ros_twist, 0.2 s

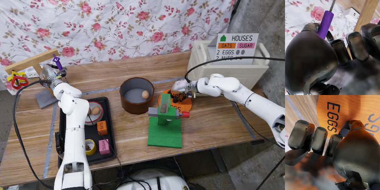R 626 -192 34, 0 0 -100, -85 -53 0, 23, tips 2 -155 238, 2 -189 240, 9 -149 145, 31 -152 139, 49 -153 126. L 783 405 227, 81 -24 -53, 29 96 0, 17, tips -31 158 223, -31 187 222, -17 158 128, 3 162 122, 21 171 111. Camera 48 100 885, 60 -10 -80, -16 -99 0

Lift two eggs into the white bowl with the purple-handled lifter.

right_twist: {linear: {x: 0.000, y: 0.000, z: 0.000}, angular: {x: 0.00, y: 0.00, z: 0.00}}
right_gripper: {position: 0.000}
right_thumb: {thumb_x: 0.000, thumb_y: 0.000, thumb_z: 0.000}
right_index: {index_x: 0.000, index_y: 0.000, index_z: 0.000}
right_middle: {middle_x: 0.000, middle_y: 0.000, middle_z: 0.000}
right_ring: {ring_x: 0.000, ring_y: 0.000, ring_z: 0.000}
right_little: {little_x: 0.000, little_y: 0.000, little_z: 0.000}
left_twist: {linear: {x: 0.000, y: -0.002, z: -0.002}, angular: {x: 0.02, y: 0.00, z: 0.00}}
left_gripper: {position: 0.052}
left_thumb: {thumb_x: -0.032, thumb_y: -0.072, thumb_z: 0.025}
left_index: {index_x: -0.026, index_y: 0.075, index_z: 0.019}
left_middle: {middle_x: 0.000, middle_y: 0.000, middle_z: 0.000}
left_ring: {ring_x: 0.000, ring_y: 0.000, ring_z: 0.000}
left_little: {little_x: 0.000, little_y: 0.000, little_z: 0.000}
